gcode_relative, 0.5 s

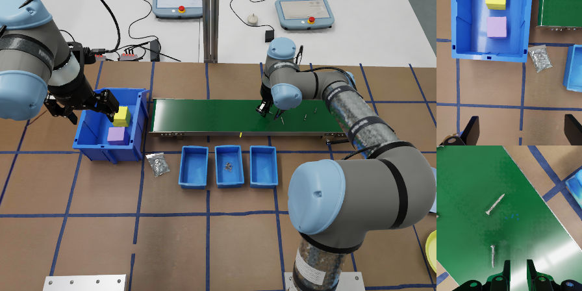R 675 -222 30, 0 0 -100, -79 61 0, 20. L 461 277 306, 1 -1 -100, 6 -100 1, 88. Camera 77 -17 915, 46 -3 -89, -1 -100 2

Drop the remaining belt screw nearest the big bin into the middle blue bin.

T1 G91 G1 X-1.1 Y1.7 Z-0.4
